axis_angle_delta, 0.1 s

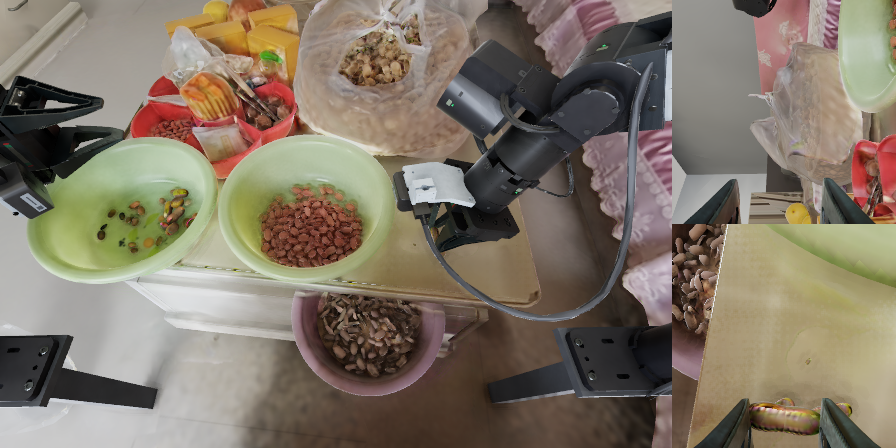R 153 -166 53, -7 33 -94, 99 10 -4, 34. L 228 236 184, 23 -97 -1, -1 0 -100, 40. Camera -68 -20 437, 53 -2 -85, -2 -100 1

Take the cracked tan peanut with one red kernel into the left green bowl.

right position: 0.3 0.1 1.4; rotation: 0.84 -0.55 0.00 2.0; gripper: 3.1
left position: 0.0 0.0 0.0; gripper: 4.1
